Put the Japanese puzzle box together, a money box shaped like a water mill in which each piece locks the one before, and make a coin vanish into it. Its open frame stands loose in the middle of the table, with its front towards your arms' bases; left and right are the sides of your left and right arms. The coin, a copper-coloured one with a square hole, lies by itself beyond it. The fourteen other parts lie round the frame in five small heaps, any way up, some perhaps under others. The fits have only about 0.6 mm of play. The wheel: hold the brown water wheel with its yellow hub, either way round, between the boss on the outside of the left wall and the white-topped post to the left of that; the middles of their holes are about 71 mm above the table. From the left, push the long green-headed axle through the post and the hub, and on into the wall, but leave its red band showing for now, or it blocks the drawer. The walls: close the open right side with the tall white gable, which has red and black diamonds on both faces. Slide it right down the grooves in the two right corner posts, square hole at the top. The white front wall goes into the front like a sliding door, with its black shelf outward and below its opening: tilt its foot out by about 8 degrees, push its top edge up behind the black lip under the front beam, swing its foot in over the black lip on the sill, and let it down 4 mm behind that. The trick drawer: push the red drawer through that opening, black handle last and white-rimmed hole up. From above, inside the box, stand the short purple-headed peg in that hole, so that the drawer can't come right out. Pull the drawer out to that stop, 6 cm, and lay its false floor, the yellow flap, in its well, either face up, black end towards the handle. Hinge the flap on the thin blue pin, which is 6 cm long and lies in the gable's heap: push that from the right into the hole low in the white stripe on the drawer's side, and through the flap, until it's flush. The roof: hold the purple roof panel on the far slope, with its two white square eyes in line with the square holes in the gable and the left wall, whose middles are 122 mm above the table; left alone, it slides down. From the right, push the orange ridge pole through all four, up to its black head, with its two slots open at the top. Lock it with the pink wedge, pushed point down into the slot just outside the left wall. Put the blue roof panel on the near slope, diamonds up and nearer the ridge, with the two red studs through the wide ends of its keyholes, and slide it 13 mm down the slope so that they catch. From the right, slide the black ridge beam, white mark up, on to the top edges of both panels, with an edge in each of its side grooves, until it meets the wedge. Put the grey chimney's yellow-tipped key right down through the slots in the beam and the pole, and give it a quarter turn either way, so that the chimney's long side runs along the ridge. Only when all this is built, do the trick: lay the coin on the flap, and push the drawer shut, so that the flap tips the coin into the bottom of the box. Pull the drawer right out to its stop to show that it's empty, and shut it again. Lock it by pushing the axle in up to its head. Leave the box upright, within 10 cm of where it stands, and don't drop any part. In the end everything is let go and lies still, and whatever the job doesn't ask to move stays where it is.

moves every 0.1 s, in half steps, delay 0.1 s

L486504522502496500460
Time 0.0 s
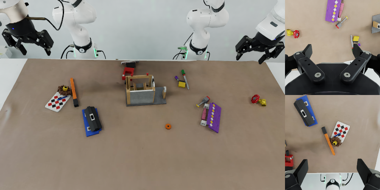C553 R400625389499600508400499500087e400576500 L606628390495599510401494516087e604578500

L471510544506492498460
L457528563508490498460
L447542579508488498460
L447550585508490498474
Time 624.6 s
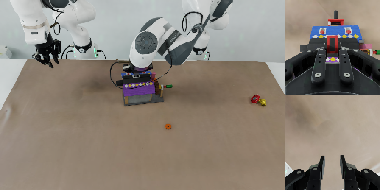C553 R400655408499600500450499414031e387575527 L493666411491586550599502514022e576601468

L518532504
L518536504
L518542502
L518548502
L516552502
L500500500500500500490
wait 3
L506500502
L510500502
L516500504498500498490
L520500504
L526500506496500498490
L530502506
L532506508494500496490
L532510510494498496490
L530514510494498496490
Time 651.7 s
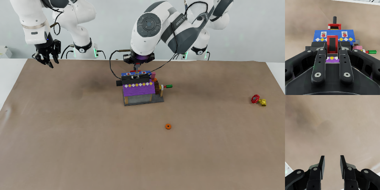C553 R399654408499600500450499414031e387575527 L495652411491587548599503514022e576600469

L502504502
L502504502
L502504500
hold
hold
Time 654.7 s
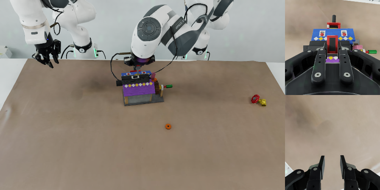C553 R399654408499600500450499414031e387575527 L495655411492587548599502514022e576600469

hold
L498496500
L498496500
L498496500
L498496500
hold
L498502500
L498508500
L498508502
L498508502
L498506502
L498506502
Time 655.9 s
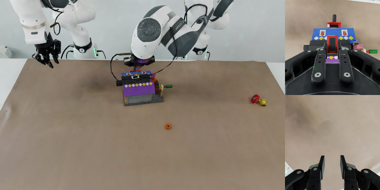C553 R399654408499600500450499414031e387575527 L495656411491587548599502514022e576601469

L498506502
L498506502
L500504502
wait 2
L502500502
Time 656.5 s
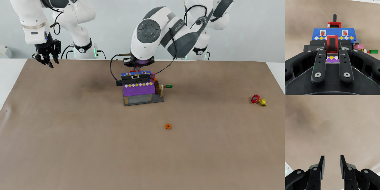C553 R399654408499600500450499414031e387575527 L495656411491587549599502514022e576601468

L502502504
hold
L502502502
L504500502
L504498502
L504498502
L504498502
L502496502
L502496502
L502496502
L502498502
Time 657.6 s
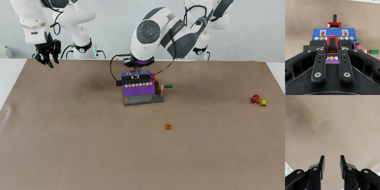C553 R399654408499600500450499414031e387575527 L495657411491587549599502514022e576601469

hold
hold
hold
hold
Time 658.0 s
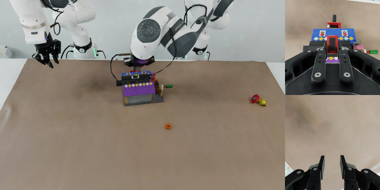C553 R399654408499600500450499414031e387575527 L495656411491587549599502514022e577600469

hold
L500504498
L500506498502502502490
L500512500
L500516500
L498518500
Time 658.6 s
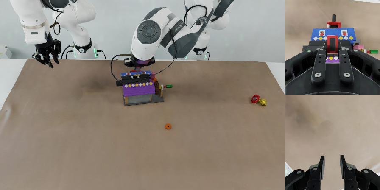C553 R399654408499600500450499414031e387575527 L495658411491587549599502513022e577600469

L498520500
L498522500
L498528500
L498534500
